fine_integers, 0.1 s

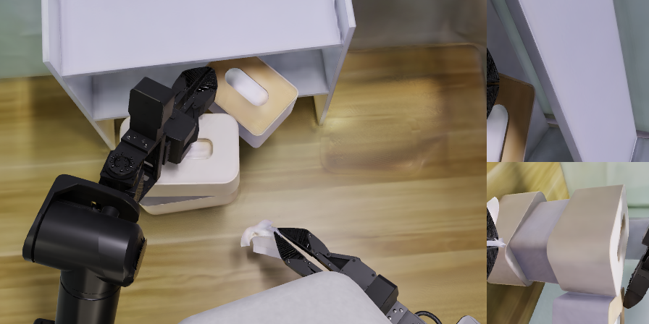R 277 -51 165, 69 67 -29, 70 -71 2, 3. L 519 44 263, 77 -48 -41, -53 -85 -1, 0. Camera 140 19 1124, 26 -2 -96, -8 -100 0
27685,-5130,16502,-20462,-8587,-15389,275,51934,4441,26271,23269,-6693,15016,0

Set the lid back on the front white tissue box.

24072,-4545,10240,-20981,-9331,-14098,0,51951,4465,26285,23268,-6699,15035,0
